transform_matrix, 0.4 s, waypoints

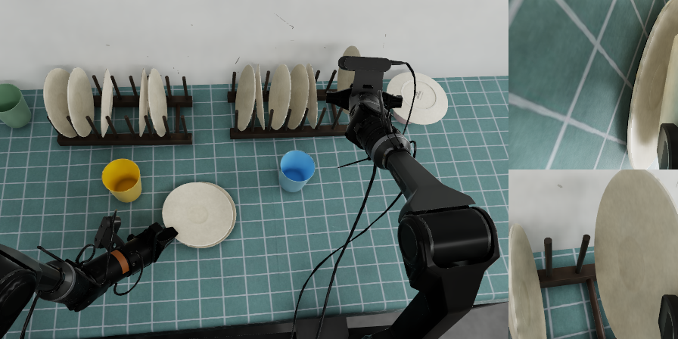R 510 -335 189, 75 -28 -60, -21 -96 17, 3. L 256 77 46, 55 -64 -53, 34 -42 85, 3. Camera -1 -6 910, 42 -11 -90, -7 -99 9
right matrix: 0.627 -0.215 0.749 0.510 0.000 -0.961 -0.276 -0.335 0.779 0.173 -0.603 0.189; gripper: 0.003
left matrix: 0.764 0.336 0.551 0.256 0.645 -0.416 -0.641 0.077 0.014 0.845 -0.535 0.046; gripper: 0.003

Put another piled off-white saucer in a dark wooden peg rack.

right matrix: 0.663 -0.202 0.720 0.511 -0.018 -0.967 -0.255 -0.332 0.748 0.157 -0.645 0.156; gripper: 0.000
left matrix: 0.766 0.336 0.548 0.253 0.643 -0.408 -0.648 0.078 0.006 0.849 -0.529 0.062; gripper: 0.000
